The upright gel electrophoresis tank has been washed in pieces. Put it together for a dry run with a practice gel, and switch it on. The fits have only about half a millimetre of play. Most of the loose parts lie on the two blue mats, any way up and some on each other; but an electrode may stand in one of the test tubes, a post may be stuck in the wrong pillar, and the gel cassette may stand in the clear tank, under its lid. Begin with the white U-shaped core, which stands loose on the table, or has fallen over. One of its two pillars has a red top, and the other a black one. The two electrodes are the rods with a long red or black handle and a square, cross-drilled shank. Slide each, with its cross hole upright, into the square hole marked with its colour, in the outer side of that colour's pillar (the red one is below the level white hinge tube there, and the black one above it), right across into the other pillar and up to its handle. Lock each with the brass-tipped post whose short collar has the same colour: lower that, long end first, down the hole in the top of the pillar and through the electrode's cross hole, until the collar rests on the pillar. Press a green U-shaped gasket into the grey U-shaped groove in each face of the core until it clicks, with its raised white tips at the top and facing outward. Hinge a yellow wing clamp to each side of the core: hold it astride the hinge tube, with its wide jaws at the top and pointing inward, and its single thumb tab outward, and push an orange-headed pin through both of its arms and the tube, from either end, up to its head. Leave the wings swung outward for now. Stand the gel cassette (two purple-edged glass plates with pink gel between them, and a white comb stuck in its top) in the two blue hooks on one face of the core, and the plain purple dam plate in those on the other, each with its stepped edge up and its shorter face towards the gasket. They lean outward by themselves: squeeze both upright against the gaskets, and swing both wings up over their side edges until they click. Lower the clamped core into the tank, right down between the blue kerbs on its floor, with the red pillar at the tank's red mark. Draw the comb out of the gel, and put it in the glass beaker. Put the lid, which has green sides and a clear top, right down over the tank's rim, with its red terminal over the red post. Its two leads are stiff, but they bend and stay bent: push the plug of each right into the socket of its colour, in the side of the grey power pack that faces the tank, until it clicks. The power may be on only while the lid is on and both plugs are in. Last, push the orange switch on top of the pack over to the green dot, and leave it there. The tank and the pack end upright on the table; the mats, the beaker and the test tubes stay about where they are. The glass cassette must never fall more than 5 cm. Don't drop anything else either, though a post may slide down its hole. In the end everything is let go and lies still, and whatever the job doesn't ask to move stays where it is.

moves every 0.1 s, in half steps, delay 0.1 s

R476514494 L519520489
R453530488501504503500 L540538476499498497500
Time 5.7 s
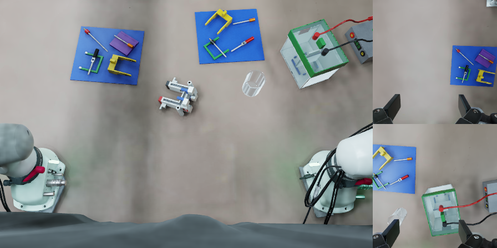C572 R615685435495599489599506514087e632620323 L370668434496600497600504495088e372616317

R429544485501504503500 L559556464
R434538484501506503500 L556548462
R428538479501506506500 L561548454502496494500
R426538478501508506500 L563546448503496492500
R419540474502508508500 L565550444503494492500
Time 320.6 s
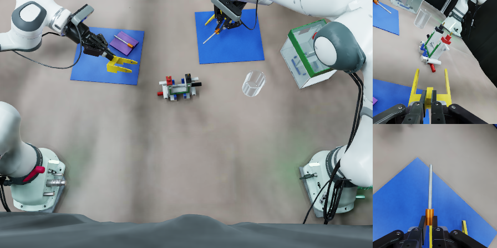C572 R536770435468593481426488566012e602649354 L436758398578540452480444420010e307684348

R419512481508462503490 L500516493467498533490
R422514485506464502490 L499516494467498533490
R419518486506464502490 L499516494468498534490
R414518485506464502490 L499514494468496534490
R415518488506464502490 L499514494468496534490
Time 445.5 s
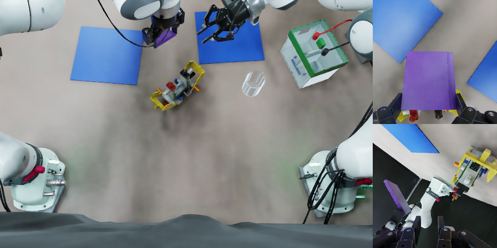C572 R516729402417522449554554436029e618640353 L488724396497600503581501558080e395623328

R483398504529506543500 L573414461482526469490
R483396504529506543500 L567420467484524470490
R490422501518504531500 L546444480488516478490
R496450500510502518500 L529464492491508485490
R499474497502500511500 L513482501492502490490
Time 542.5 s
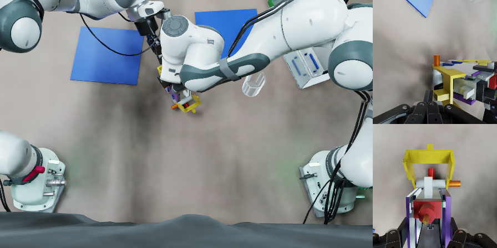C572 R497764374500600500414500449060e596640340 L483767398536569438535428440000e396651362

L509484482
L511484483
L509490487503496502500
L509490487503496502500
L509492487503496502500
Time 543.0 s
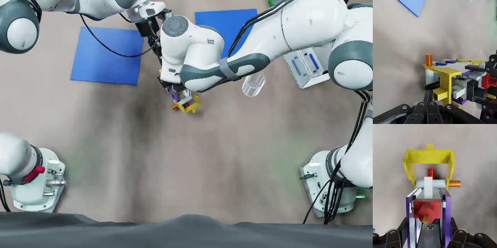C572 R497764374500600500414500449060e596640340 L484765395536569438535428440000e396649360

L509492489503496502500
L508494491503496502500
L508496491503496502500
L508498491503496502500
L508498491503496502500
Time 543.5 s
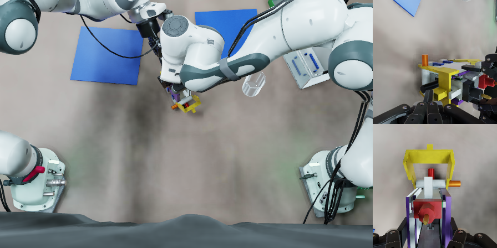C572 R497764374500600500414500449060e596640340 L485764393536569438535428440000e396647360

L507498493503496502500
L505498496503496502500
L505498496
L505498496
L505498496
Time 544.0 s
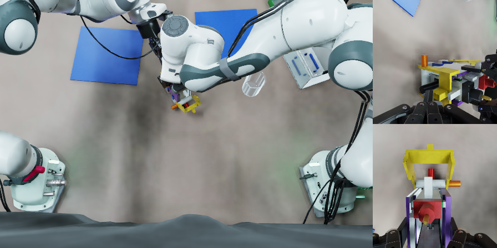C572 R497764374500600500414500449060e596640340 L485764393536570438535428440000e396647359

L503496495
L503498495
L503498495
L503498495
L505498496
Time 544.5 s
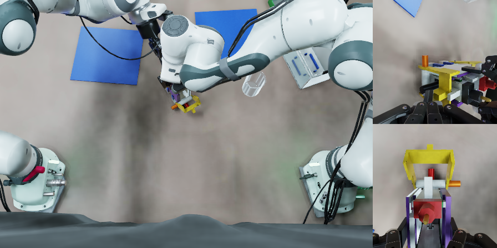C572 R497764374500600500414500449060e596640340 L485764393537571440537430439000e396646358

L505498496
L505498496
L505498496
L505498496
L504498498
L504498498
L504498498
L504498498
L504500498
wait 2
L487500520
L472500544
L457506570
L444514595
L443524596
L440534597
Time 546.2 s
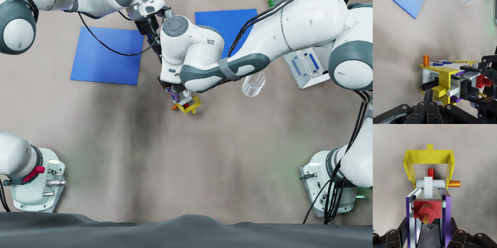C572 R497764374500600499414500449060e596640340 L483761397537570439536428441000e395647359

L441540591
L443540585505504503500
L447538571507506504500
R501490503 L454534556508508505500
R501482503 L457532544509508504500
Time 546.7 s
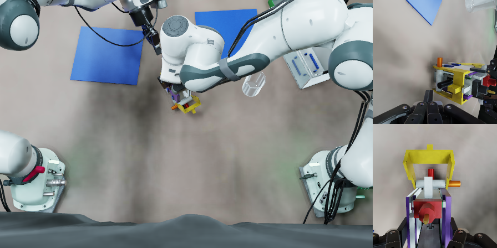C572 R497764374500600499414500449060e596640340 L479763406540568438537426444000e394652363

R501480503 L459528538509508504500
R501478503500514500490 L460528536508508505500
R501474503500528500490 L460528536508508505500
R501474503501544498490 L465524532507506504500
R501474503501554498490 L473518523504504500500
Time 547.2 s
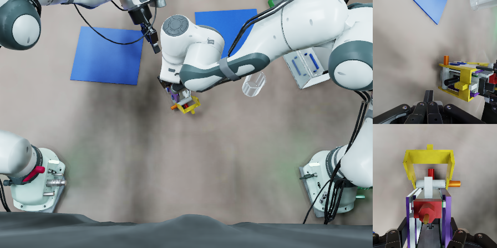C572 R497763374500600499411499454060e596640340 L477765409538570439537428441000e394653365

R500476500502558497490 L485510512
R498476499502560497490 L496504502
R498476499502560497490 L502498497
R497476501502560497490 L506496494
R498476503502560497490 L506496494
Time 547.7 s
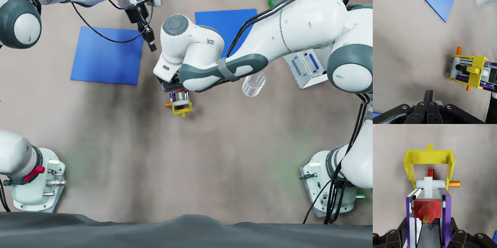C572 R497763373500600498401500485060e595639339 L474767412537570439536429440000e393655366

R500476504503560495490 L503496495
R500476504503560495490 L502498497
R500476504502560497490
R498476503502560497490
R500476504502560497490
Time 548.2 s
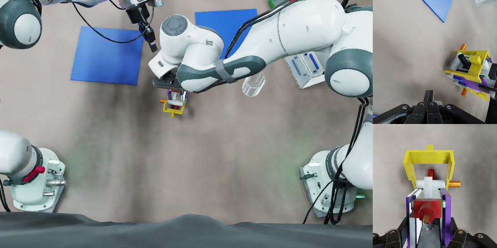C572 R497763373501600498402502520060e594639337 L475767411537570439536429440000e393655366

R498476503502560497490
R499476502502560497490
R499476502502560497490
R499476502502560497490
R499476502502560497490
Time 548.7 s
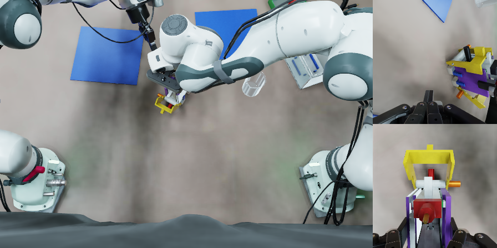C572 R497763374502600498415503553060e593639335 L475767411537570439536429440000e393655366

R499476502502560497490
R497476501502560497490
R497476501502560497490
R496476502502560497490
R498476503504560498490
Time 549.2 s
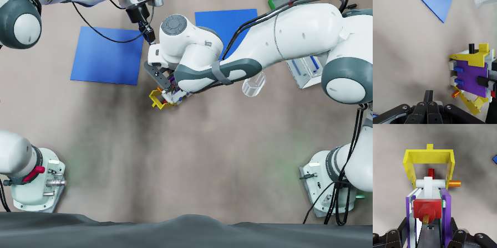C572 R497763373502600498439503579060e592638333 L475767411537570439536429439000e393655366

R498476503504560498490
R498476503504560498490
R497476501504560498490
R497476501504560498490
R497476501504560498490
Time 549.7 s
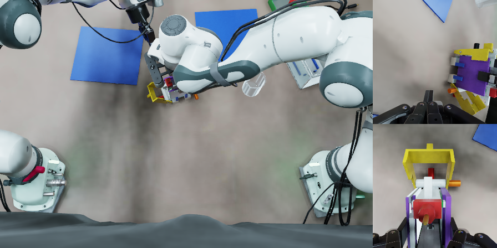C572 R497763374503600498470503595060e591638331 L475767411537570439536429440000e393655366

R497478501503560499490
R497476501503560499490
R496476502503560499490
R496476502503558499490
R497476501504558500490
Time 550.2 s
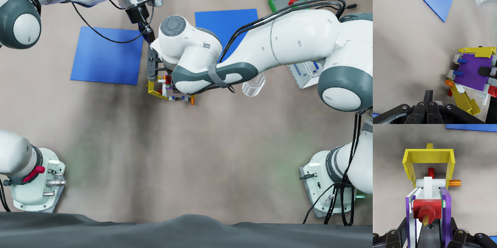C572 R497763374503600498505502600060e590638330 L474767411537571439537429440000e393655366

R496476500504560500490
R496476500504560500490
R497476498503560502490
R498476499503560502490
R498476499503560502490
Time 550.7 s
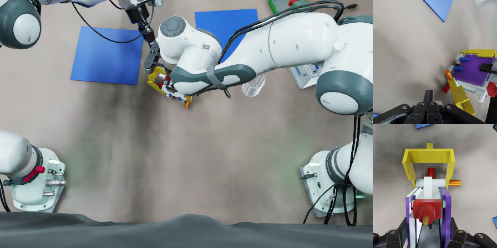C572 R497763374502600499540500592060e589638328 L474767411537571439537429440000e393655366

R499476497503560502490
R499476497503558502490
R500476496503558502490
R500476496503558502490
R500476496503560502490
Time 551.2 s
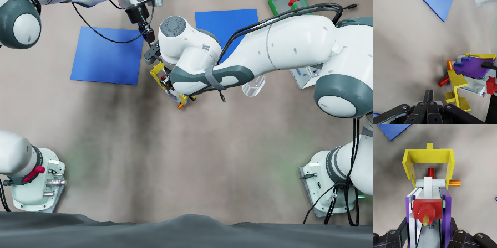C572 R497763374502600499569500573060e588638326 L474767411537571439537429440000e393655366

R500482493503548502490
R500488493503538502490
R500488493502524504490
R500494493501516503490
R499500494501510503490
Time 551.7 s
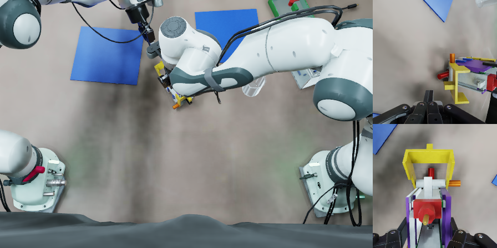C572 R497763375501600500584499555060e587637325 L474767411537571439537429440000e393655366

R499502494502508501490
R499502494502508501490
R499502494502506501490
R499502494502506501490
R499502494502506501490
R499502494502506501490
R500502493
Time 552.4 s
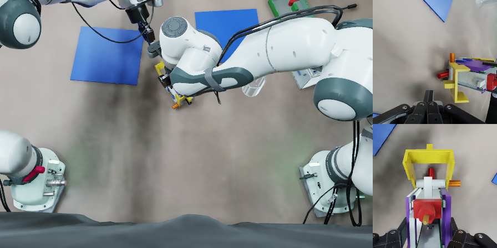C572 R497763375501600500585500553060e587637325 L474767411537571439537429440000e393655366

R499502494
R499502494
R499502494
R499502494
R500502496
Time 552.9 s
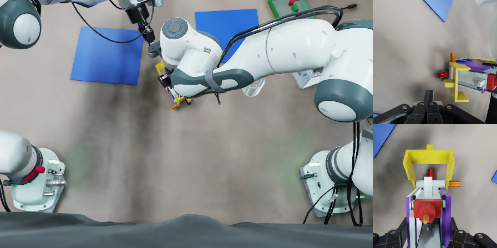C572 R497763374500600501586500552060e587637324 L474767411537571439537429440000e393655366

R500502496
R500502496
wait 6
L513512480
L523526460
L534538444
L543544430
L537516438
L532490451
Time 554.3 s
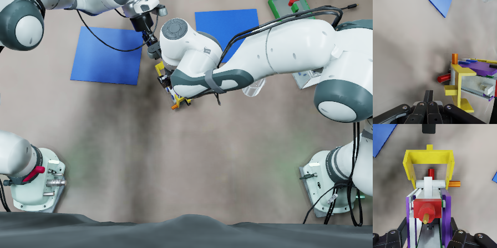C572 R496764374500600501586500552060e587637324 L478773404535572440537430438000e395654365

L522470469498496496500
L515460481499494497500
L511458483499494497500
L510460480499494497500
L512464477498496496500
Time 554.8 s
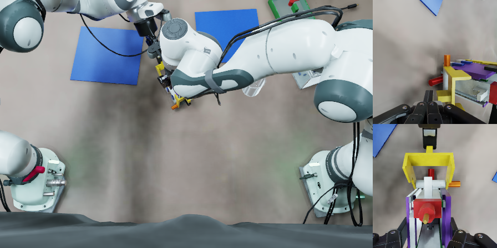C572 R496764374500600501586500552060e587637324 L481771400535572440537431438000e396652363

L514466475498496496500
L515470476498496496500
L516470475498494496500
L516472475498494496500
L516472475497496498500
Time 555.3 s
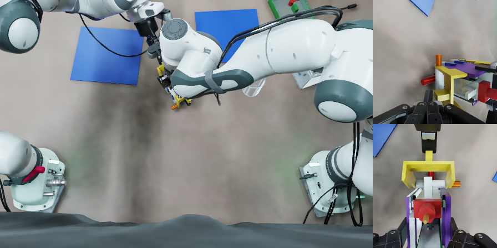C572 R496764374500600501586500552060e587637324 L482768397535572440536431438000e396649361

L514474478
L514476478
L515476476498496496500
L514478478498496496500
L513480480498496496500
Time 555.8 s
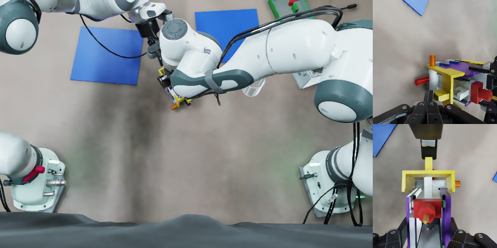C572 R496764374500600501586500552060e587637324 L484766395535572440537431438000e396648360

L512482482498496496500
L513484484498496496500
L513484484498494496500
L511486486498494496500
L510484488
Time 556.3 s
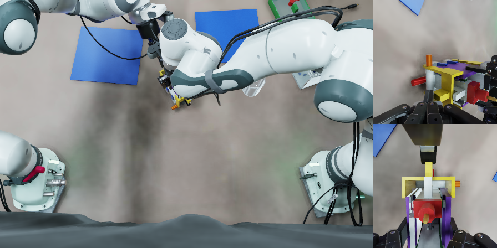C572 R496764374500600500586500552060e587637324 L484766394535572440536431438000e396647359

L510484488
L509484489
L509484489
L508486491
L504490493
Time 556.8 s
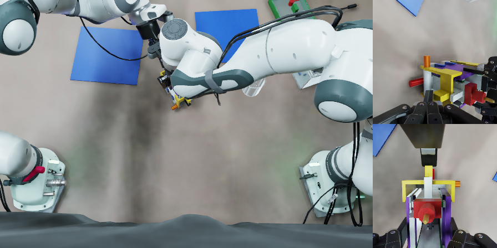C572 R496764374500600500586500552060e587637324 L485765393537571440537430439000e396646358

L502494497
hold
R502500504
R502500504
R502500504
R502500504
R501500506
R501500506
R501500506 L489500517
R501500506 L476500534
R501500506 L461496560
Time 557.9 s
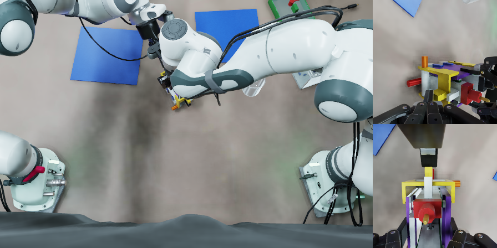C572 R497764373500600500586500552060e587637324 L485763392538571441537430439000e395645358

R501500506 L448490581
R502500504 L456492576
R501484506 L454494582
R501466506 L452498586501508503500
R502462504 L458504575502508504500
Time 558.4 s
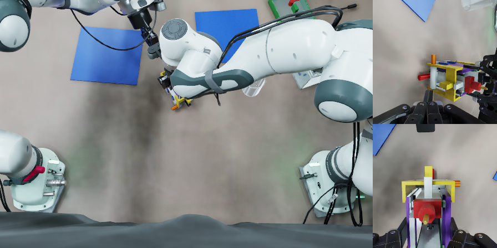C572 R497764373500600500586500552060e588637324 L479759402541569441538428442000e392646360

R512434508 L466512559504510505500
R520408513 L477518540504508505500
R522386517 L482520524503510507500
R532374528505498508490 L484520518503510507500
R541370536506498509490 L484518518503510507500
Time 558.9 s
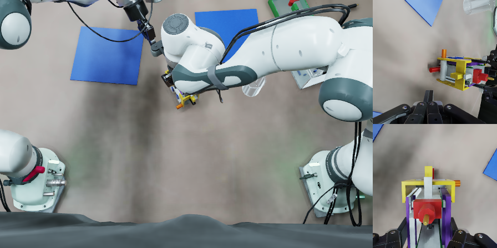C572 R502760374504600498586497551060e590635324 L476758408541569440538427442000e391648362

R552376541506498509490 L485518519504508505500
R562394547506498509490 L490516520504506505500
R566410552505498508490 L493512515
R568422556505498508490 L496506509
R546432544506498509490 L500502504
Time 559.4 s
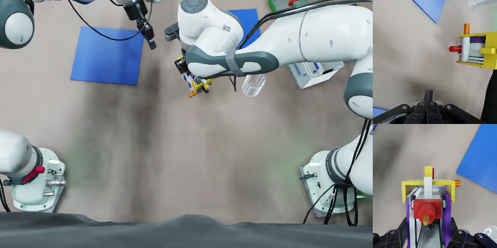C572 R514748381504600498586498550060e599628322 L474760410538570440537429440000e391650363

R544432545506498509490
R543430547506498509490
R551426554507498512490 L498498496
R539428547508498510490 L497498498
R544426550508498510490 L497498498
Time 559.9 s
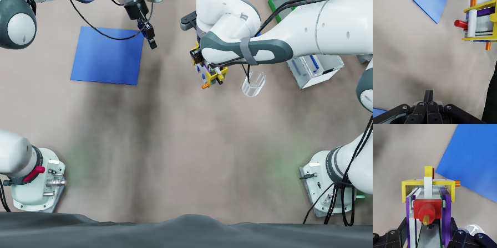C572 R526746389504600497587498550060e605625322 L474760410537571440537429440000e392651364

R546426551508498510490 L497498498
R554424556506498509490 L498498496
R539428547506498509490 L498496496
R544428550506498509490 L523482498497494498500
R546426551509498508490 L547468497494488494500
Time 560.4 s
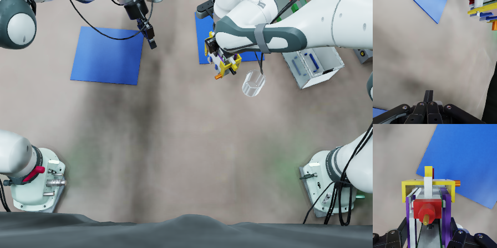C572 R538743397504600496587498549060e610623322 L474761411537571440537429440000e392651364

R554424556509498508490 L572454499492482490500
R541428548509498508490 L568456499492482490500
R548426548509498508490 L575454501492480487500
R552426548509498508490 L582452506492476487500
R560424551507498507490 L591448507490474486500
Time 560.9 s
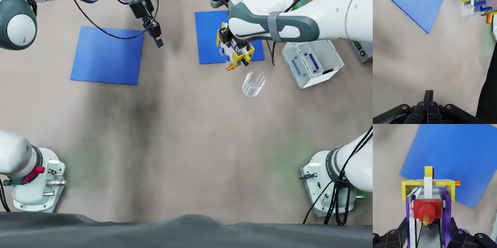C572 R549740404504600497587498549060e614622321 L482755410542568440539427444000e393651363

R544428543507498507490 L574458507492478487500
R549428541509498508490 L576460508492478487500
R553426539509498508490 L580460509490476486500
R565424540509498508490 L591458511490474486500
R550428533509498508490 L574468510492478487500
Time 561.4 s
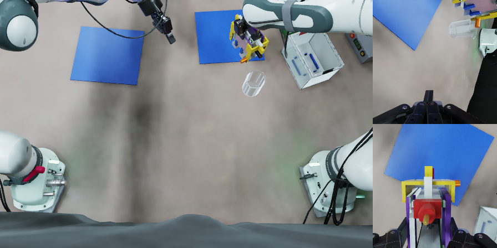C572 R562737410504600496588499548060e619620321 L494749410552563442540422452000e395651362

R557426530509500508490 L577472509492478487500
R560426525509500508490 L581474512490476486500
R571424522510498507490 L589472513488474485500
R554428520510498507490 L573480512490478486500
R560428517510498507490 L577482514490478486500
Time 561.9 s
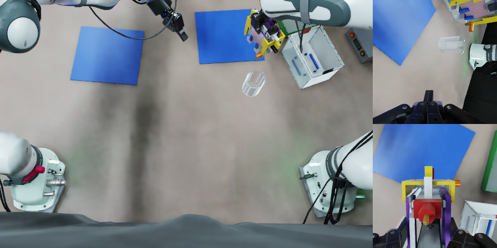C572 R575734414503600495588500547060e624619318 L506744409560559446541419458000e396651362

R566428516510498507490 L582482517488476485500
R577426514511498505490 L591480518486474484500
R560430515511498505490 L575486517487478487500
R566430509512498503490 L577486517487478487500
R571430505512498503490 L581484519488476485500
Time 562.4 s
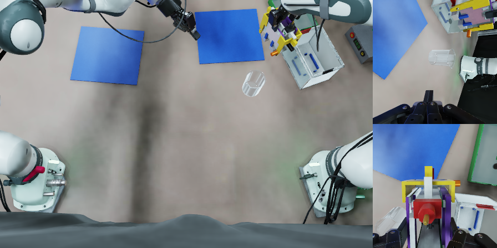C572 R588731413502600494589501545060e629617314 L516742409568554449541416465000e399652362

R583430504513496501490 L591480521486472484500
R567434507513496501490 L575482517488478485500e507530514
R573434502514496500490 L576482518487478487500e509532515
R576436497514496500490 L580480521486476484500
R586436492514496500490 L586478525485472483500
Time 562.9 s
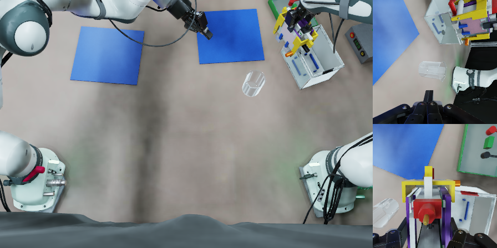C572 R601728411500600493590503544060e634616308 L528740409575549454540413472000e401655362

R569438497514496500490 L569482523488476485500
R574438493514496500490 L570482521487476487500
R574438488514496500490 L576480523485476486500
R578440486514496500490 L581478522485474486500
R568442491514496500490 L571482522487478487500
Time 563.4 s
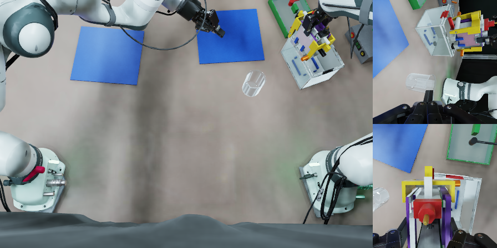C572 R614727406500600493590503544060e640615301 L539737410581542460537409480000e404658363

R561450494514496500490 L551488521490482489500
R550458499516496498490 L531492522491486492500
R546464503516496498490 L518492524491488492500
R540464509516496498490 L513492525493488493500
R530462517517496499490 L512492522493488493500
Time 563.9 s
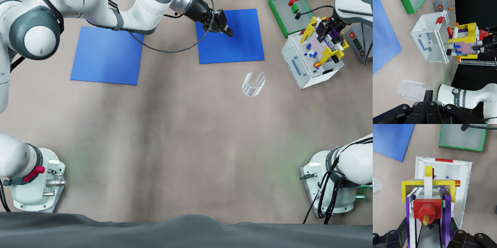C572 R624728400500600492590504543060e643615295 L545736410584540463536408483000e407660363

R521462526517494499490 L512492522493490493500
R513464532518494498490 L511494516494492494500
R509468534518494498490 L507496512496496495500
R508470536518496498490 L503498507
R508474536518496498490
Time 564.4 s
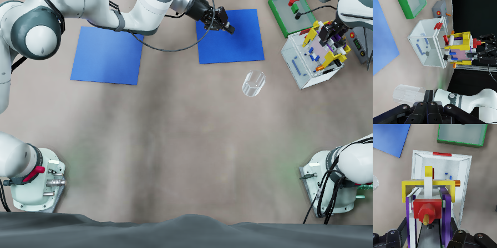C572 R626730398499600492590504544060e644615294 L547736412586537466534407487000e407662363

R509472537518496498490
R509468537518496498490
R510462540517496496490 L499498497
R512458541516496498490
R511456543516496498490
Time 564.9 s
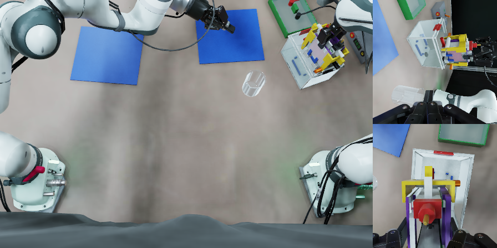C572 R626732398499600493590504544060e644615294 L547735413587536466534407488000e407662364

R511456543516496498490
R508458536514496497490
R503464525510498499490
R498476511507498500490
R496490502
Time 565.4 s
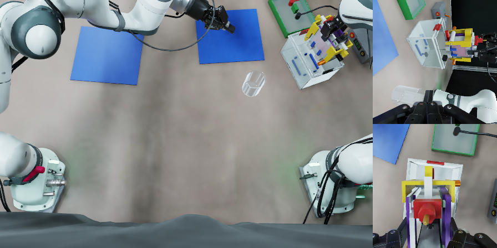C572 R628727403501600499589500545060e645615293 L547735413587536466534407488000e407662364

R496500495
R494508494
R497510493
R499508494
R500506496
